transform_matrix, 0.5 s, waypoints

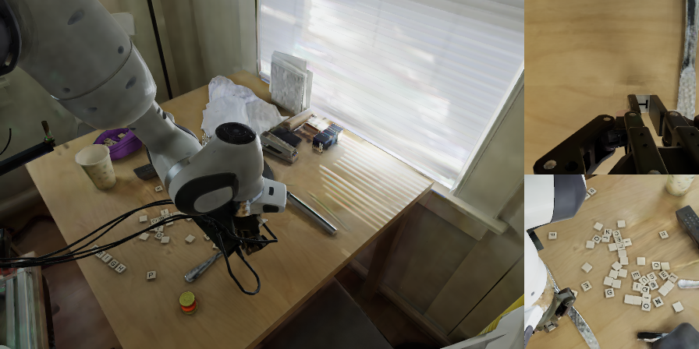R 535 54 34, 1 -1 -100, -22 98 -1, 17. Camera 352 -373 732, 33 63 -70, 88 -48 -1
matrix: -0.976 -0.215 0.009 0.535 -0.215 0.976 -0.007 0.054 -0.007 -0.009 -1.000 0.034; gripper: 0.017

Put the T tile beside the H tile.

matrix: -0.911 0.413 0.000 0.398 0.413 0.911 0.000 0.097 0.000 0.000 -1.000 0.054; gripper: 0.000
